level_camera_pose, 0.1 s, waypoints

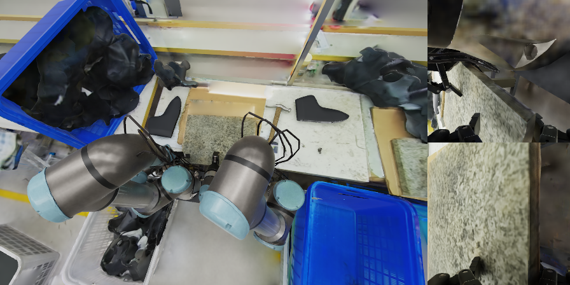R -56 973 267, 8 71 70, -7 71 -70, 66. L -224 958 268, 81 56 17, -55 83 -11, 67. Camera 981, -7 94 35, 100 8 0
R486743317508571570493571430066 L444739317581556517445583489067

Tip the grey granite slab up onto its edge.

R486743317508571570492571430026 L444739317581556517445583489066
